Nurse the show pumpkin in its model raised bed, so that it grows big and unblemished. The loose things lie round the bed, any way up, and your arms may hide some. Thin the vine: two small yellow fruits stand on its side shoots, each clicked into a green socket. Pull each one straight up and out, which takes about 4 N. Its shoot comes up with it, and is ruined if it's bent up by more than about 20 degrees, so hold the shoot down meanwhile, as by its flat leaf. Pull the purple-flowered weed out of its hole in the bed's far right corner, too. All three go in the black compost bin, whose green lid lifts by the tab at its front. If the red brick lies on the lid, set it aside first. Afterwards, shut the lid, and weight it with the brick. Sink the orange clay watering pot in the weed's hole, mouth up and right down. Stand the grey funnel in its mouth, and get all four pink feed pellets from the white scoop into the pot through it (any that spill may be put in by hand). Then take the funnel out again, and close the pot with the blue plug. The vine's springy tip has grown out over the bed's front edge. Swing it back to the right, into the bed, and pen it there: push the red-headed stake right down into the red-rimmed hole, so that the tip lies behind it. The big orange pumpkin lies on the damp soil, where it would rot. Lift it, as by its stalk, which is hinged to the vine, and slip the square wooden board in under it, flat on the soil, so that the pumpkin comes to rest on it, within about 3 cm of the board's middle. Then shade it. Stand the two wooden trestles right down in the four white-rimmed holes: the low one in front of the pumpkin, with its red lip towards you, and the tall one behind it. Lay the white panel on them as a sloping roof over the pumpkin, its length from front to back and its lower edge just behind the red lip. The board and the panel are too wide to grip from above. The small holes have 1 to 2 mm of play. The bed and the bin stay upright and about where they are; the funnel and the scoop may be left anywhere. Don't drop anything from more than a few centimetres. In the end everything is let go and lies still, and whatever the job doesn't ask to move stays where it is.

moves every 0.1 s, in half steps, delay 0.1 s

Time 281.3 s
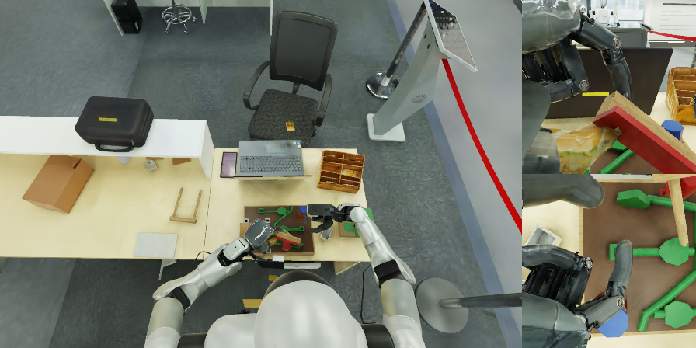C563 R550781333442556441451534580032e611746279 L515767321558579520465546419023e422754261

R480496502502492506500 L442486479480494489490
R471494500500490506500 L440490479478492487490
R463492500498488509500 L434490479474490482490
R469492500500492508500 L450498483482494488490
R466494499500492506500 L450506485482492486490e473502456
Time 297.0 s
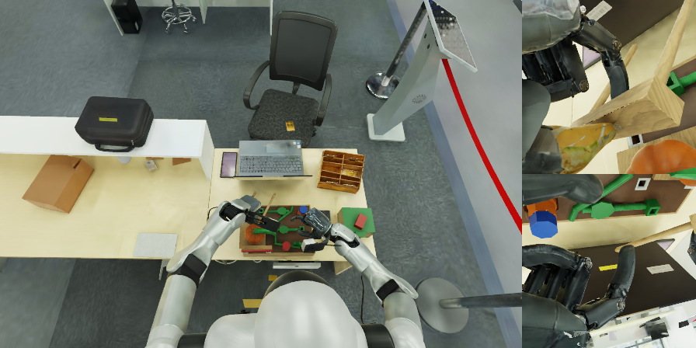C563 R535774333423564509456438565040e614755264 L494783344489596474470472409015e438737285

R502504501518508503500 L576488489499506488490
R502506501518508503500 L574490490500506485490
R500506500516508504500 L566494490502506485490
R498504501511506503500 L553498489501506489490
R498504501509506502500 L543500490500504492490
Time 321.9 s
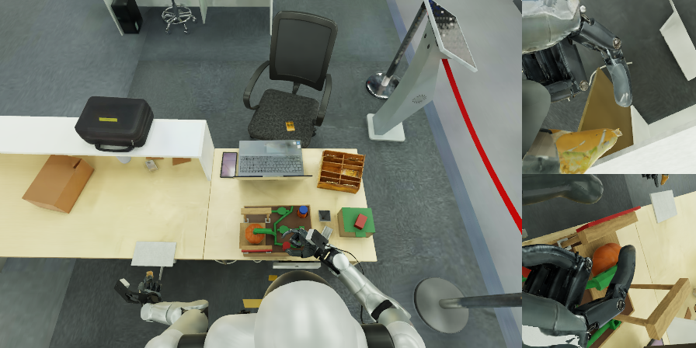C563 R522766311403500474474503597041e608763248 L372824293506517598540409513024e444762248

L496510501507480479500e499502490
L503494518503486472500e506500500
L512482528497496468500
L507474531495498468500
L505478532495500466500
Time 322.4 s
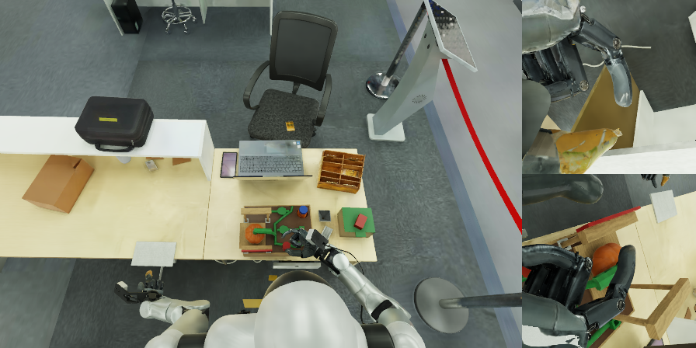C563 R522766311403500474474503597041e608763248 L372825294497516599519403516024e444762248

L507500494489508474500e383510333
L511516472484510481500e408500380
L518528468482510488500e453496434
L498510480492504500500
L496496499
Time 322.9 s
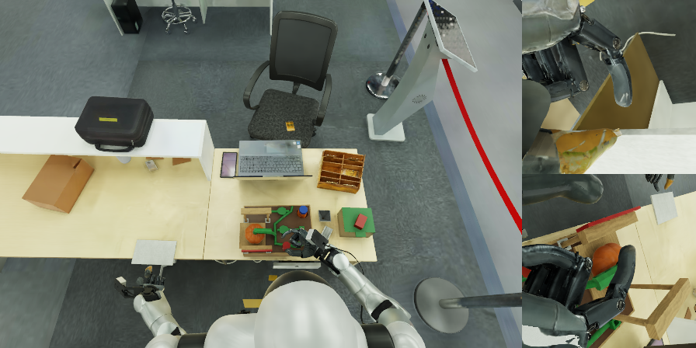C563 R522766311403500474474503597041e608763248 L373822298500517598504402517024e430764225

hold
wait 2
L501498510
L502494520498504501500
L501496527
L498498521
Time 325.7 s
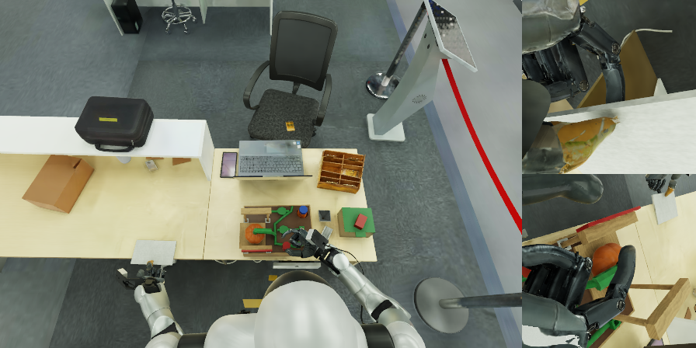C563 R522766311403500474474503597041e608763248 L373822306501518598505402518005e424763229

L500466500
L499492498
hold
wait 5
L502486501512508505498
L504470501524516510498
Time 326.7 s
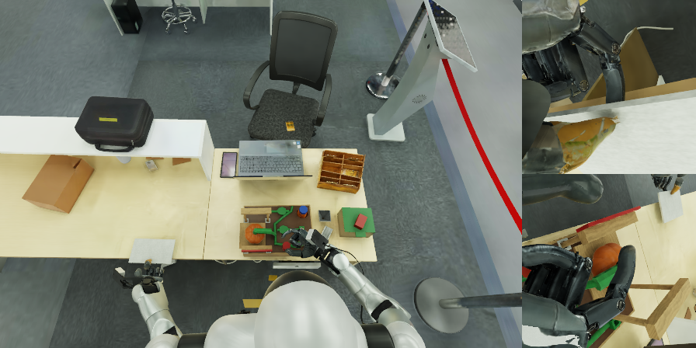C563 R522766311403500474474503597041e608763248 L374815307503516599506401516005e424763225

L512464497526518511498
L518464497526520511498e483492455
L530460502525522510498e478488452
L532456502522524513498
L545448506523524514498
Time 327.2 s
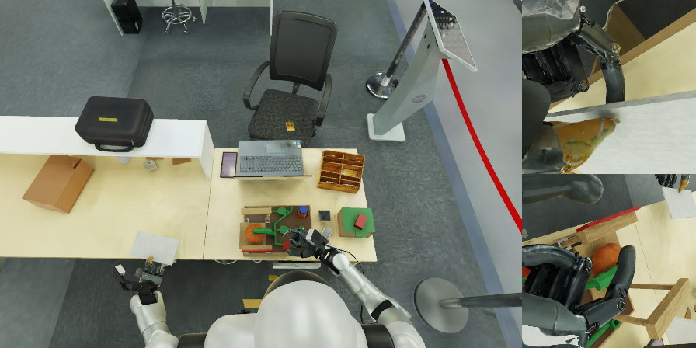C563 R522766311403500474474503597041e608763248 L378806308519495598515401492005e423761217

L557444509522524513498
L571442516522526511498e486488466
L578442518522526511498e481486468
L581442517518528514498
L586444519516526512498
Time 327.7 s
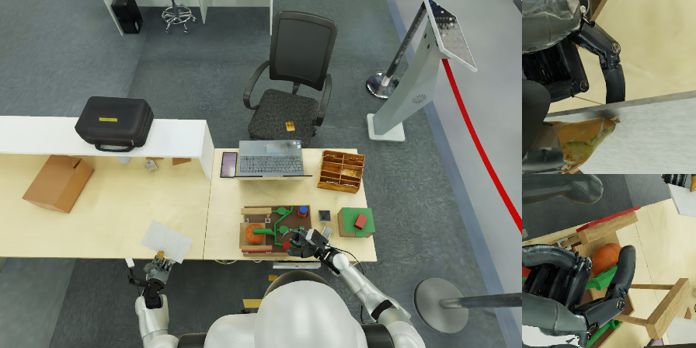C563 R522766311403500474474503597041e608763248 L396789312545478587522409465005e421759209

L578454520513522509498
L567464517510518506498e489496497
L562468514508516506498e483494499
L536480509504510505498
L536482511504508505498
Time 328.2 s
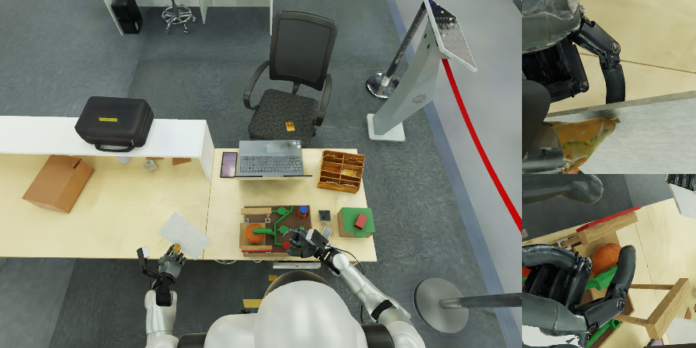C563 R522766311403500474474503597041e608763248 L415779317561474575521414453005e420758208

L552476515504512507498
L564470520506516507498
L539480514505510503498e484498511
L539482514505510503498e482498511
L552478517504514507498
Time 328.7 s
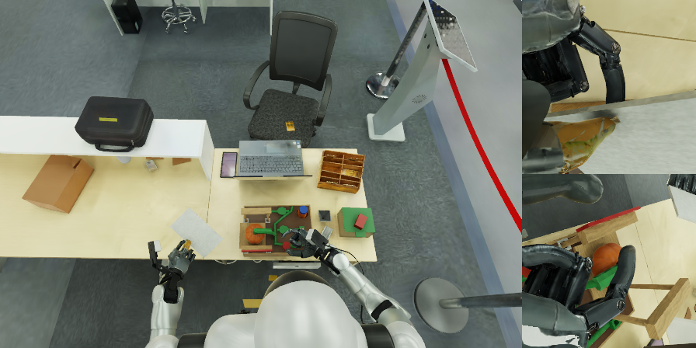C563 R522766311403500474474503597041e608763248 L427774319570475567520416449005e419759210

L564472520504514507498
L539480514503508503498
L542484515503510503498e485500521
L557484517502514506498e481500530
L564476522502516508498
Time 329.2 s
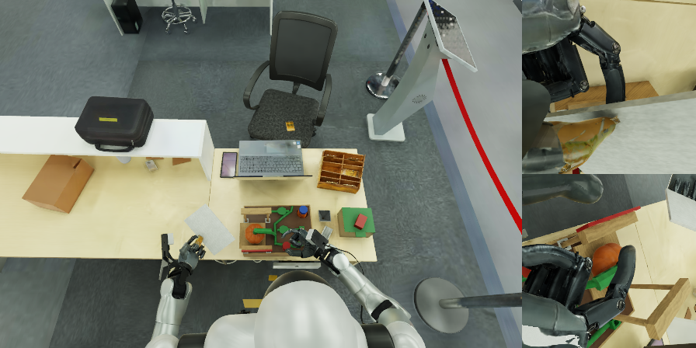C563 R522766311403500474474503597041e608763248 L439771322577478560518418446005e417759214

L538482516504510505498
L540484516504510505498
L557486517500514506498
L569482522500516506498e491502550
L540484518501510504498e485498537
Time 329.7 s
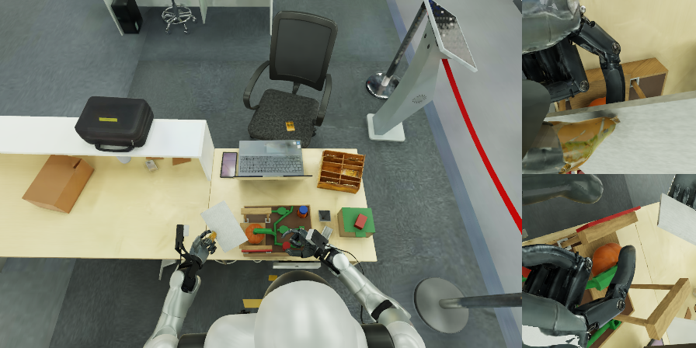C563 R522766311403500474474503597041e608763248 L455768326586484549516419444005e416760222

L538486518500512506498
L555492520498516509498
L569490522498520509498
L540490518500512506498
L541492520498512507498e490490553
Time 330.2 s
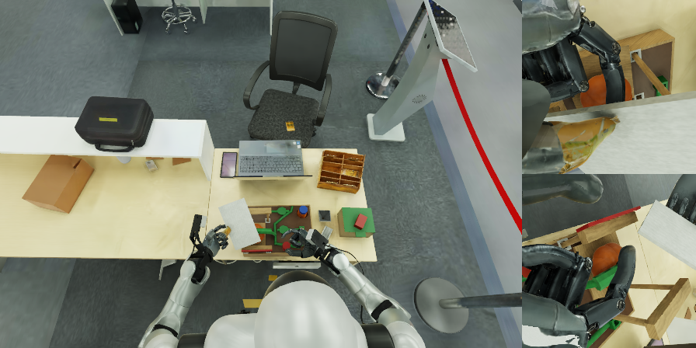C563 R522766311403500474474503597041e608763248 L468767329592490537514418444005e416760232

L551502519493518510498e487486564
L548498522495520512498
L535498521493516512498
L531502514493516512498
L523502514494514510498e473468559
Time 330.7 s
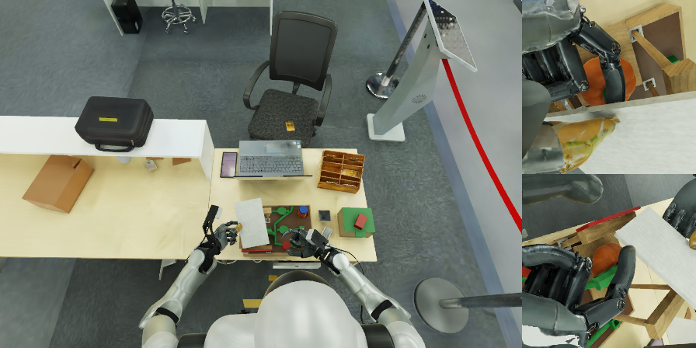C563 R522766311403500474474503597041e608763248 L481768333598501522513415448005e415757246

L510500514496510507498
L499502513500506506498
L502508508497506505498
L503512503495506504498e480478526
L500506506499504504498e478476527
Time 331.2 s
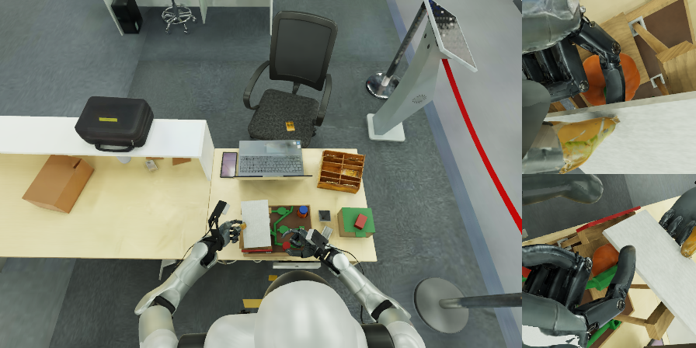C563 R522766311403500474474503597041e608763248 L484770334599507513513414451005e411753254

L494506510500504506498
L498508507497504505498
L499508504497504503498
L501504504e488484518
L501500504e490484515
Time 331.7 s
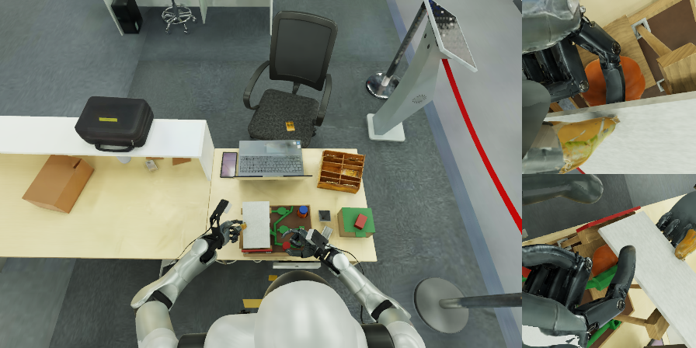C563 R522766311403500474474503597041e608763248 L484773334599511509514413453005e409749259

L494496508
L495496505
L497498505
L499498504
hold
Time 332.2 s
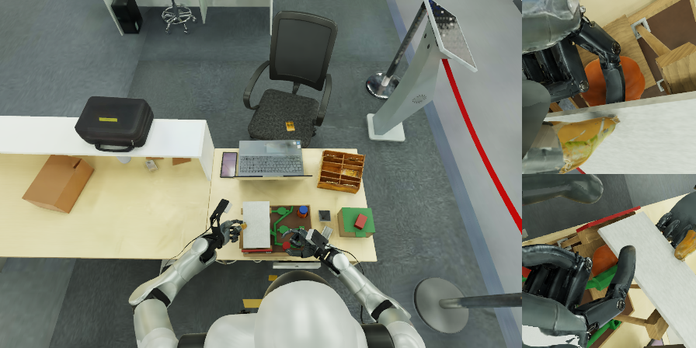C563 R522766311403500474474503597041e608763248 L484773334599511509514413453005e407748260

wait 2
L499506498
L499512496501500498498
L500516494
L501514496e490490507
L501510498e489486511
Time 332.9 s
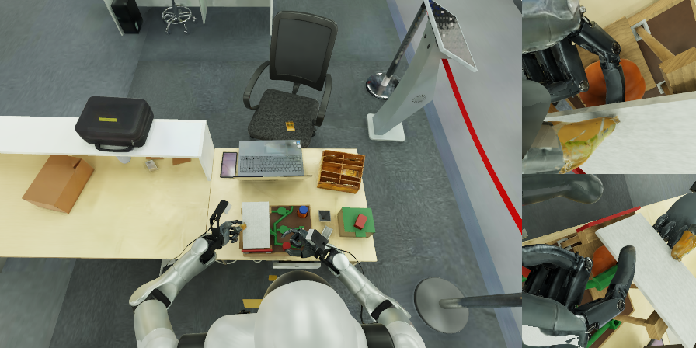C563 R522766311403500474474503597041e608763248 L484775334599510509513413452005e407748260

L494508502
L496508501
L499512498
L501508496
L503506495e495494505
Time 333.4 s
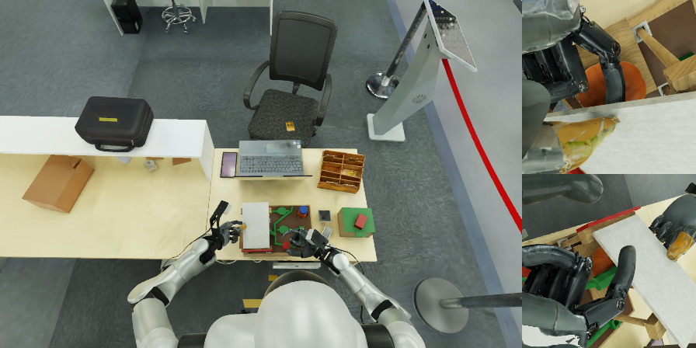C563 R522766311403500474474503597041e608763248 L483776334599510509513413452005e406747261

L503506495e495494505
hold
hold
hold
hold
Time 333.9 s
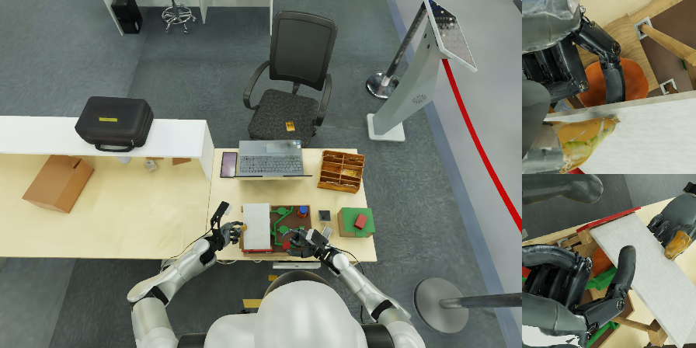C563 R522766311403500474474503597041e608763248 L484777334599510509513413452005e406746261

hold
L498500501500502500522
L498500501500502500522
L498500501500500500513
hold
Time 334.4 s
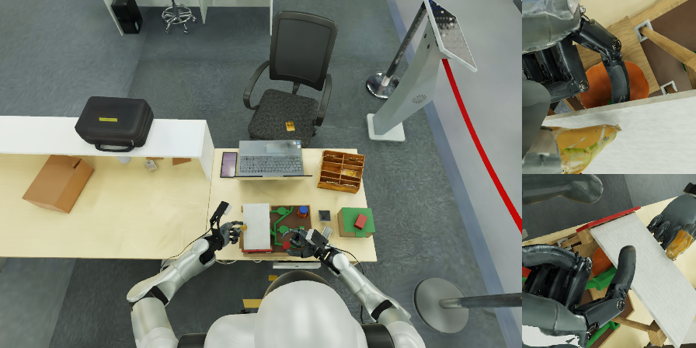C563 R522766311403500474474503597041e608763248 L484777334599510509513413452017e406746262

hold
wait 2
L477498500
L451496503
L429498507
L433498506
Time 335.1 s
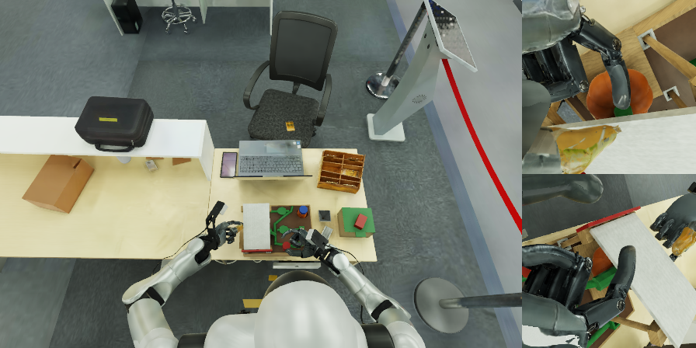C563 R522766311403500474474503597041e608763248 L478776334599509508512413452019e402744260

L447500504
L455500504
L461502503
L466502503
L472500504
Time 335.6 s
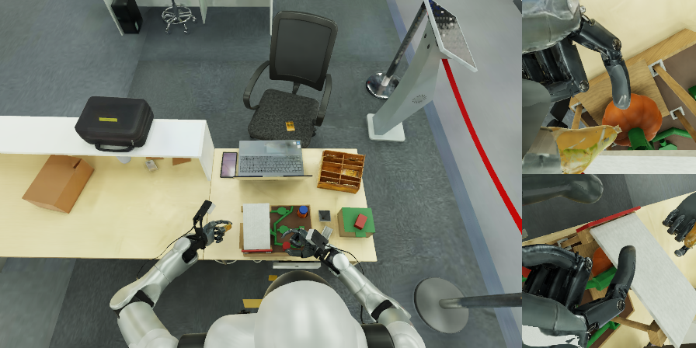C563 R522766311403500474474503597041e608763248 L467776335599510508512413452019e396741257

L476500505
L480500503
L484500502
L484500502
L484502502
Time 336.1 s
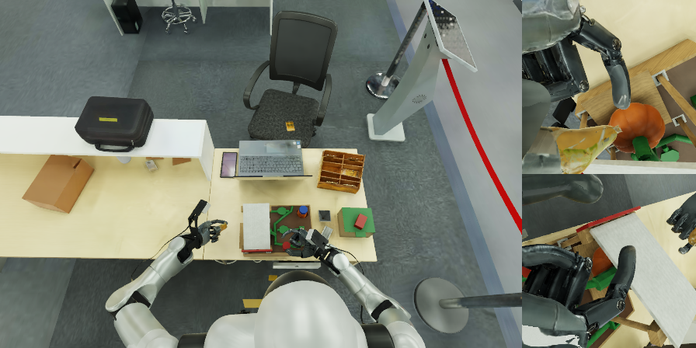C563 R522766311403500474474503597042e608763248 L463775335599510508512413452019e394739256

L484502502
L488500501
L492500502
L496500501
hold
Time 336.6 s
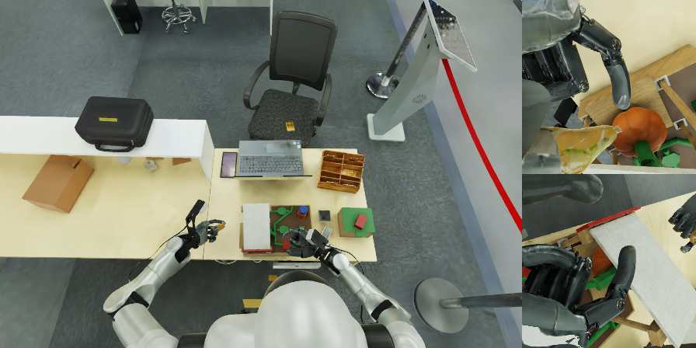C563 R522766311403500474474503597042e608763248 L461775335599510508513413452019e393738256

hold
hold
hold
hold
hold
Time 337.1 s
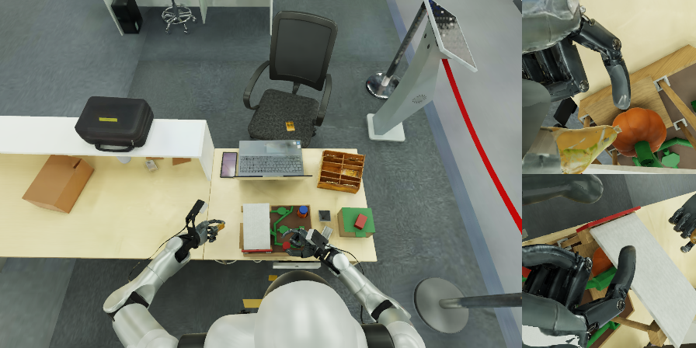C563 R522766311403500474474503597042e608763248 L460775335599510508513413452019e393738256

hold
hold
hold
hold
hold
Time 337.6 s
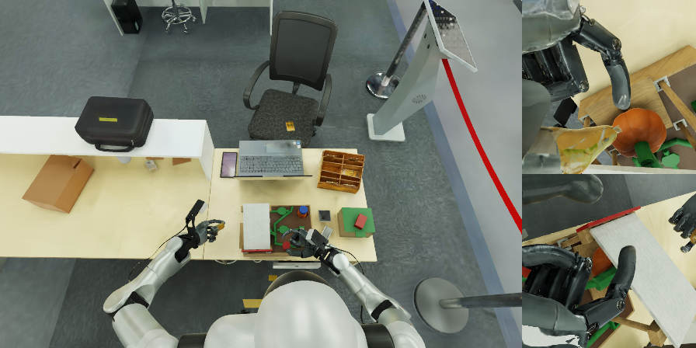C563 R522766311403500474474503597042e608763248 L460775335599510508513413452019e393738256

done
